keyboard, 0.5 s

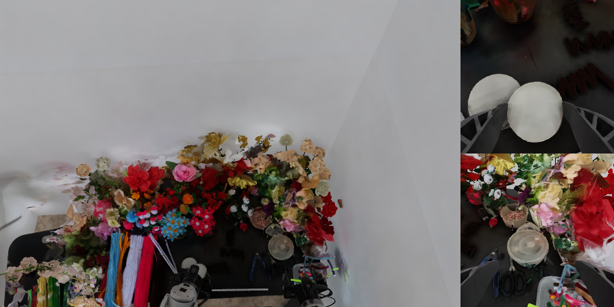R 203 1322 237, -13 58 80, 98 -3 18, 82. L -159 1446 259, 15 82 54, 96 2 -29, 58. Camera 1495, -2 88 47, 100 2 0

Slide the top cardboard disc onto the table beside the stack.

L> d6 r11 s11 x11
